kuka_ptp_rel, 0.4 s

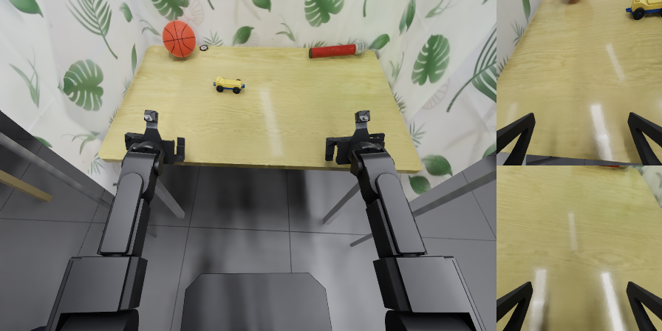R joints -5 8 1 -87 -1 0 35, 605 -258 64, 84 -6 -54, 1 -99 12, 99. L joints 6 -9 0 86 -1 -1 -35, 607 277 67, 84 10 -54, 0 -98 -17, 99. Torso joints 40. Base. Camera 218 27 579, 51 0 -86, 0 -100 0

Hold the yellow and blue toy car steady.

SET_base({forward 19.3, left -1.6, turn_left 0.00})
